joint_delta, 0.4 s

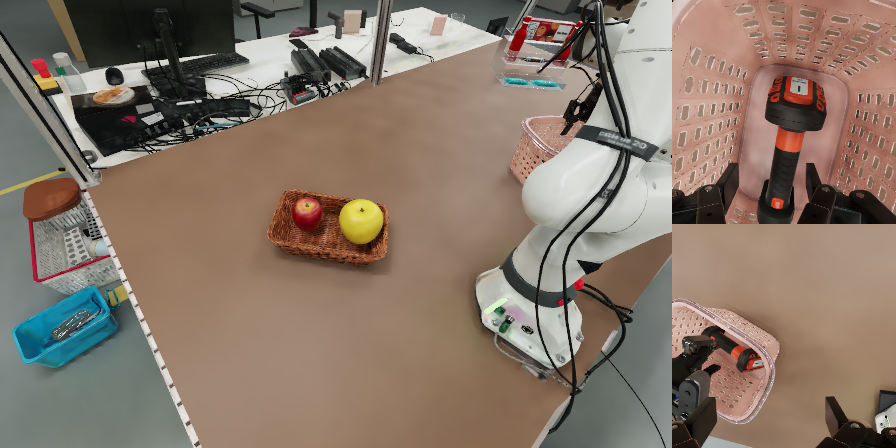R joints 19 -48 10 -150 27 103 19, 231 -289 370, -12 31 -94, -3 -95 -31, 88. L joints -38 25 -37 -114 23 134 20, 186 -60 144, 3 -3 -100, -95 31 -3, 60. Camera 2 1096 671, 48 -46 -75, -63 -77 8

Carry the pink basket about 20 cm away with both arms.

R505480545469518526558500 L517418496479411444354501
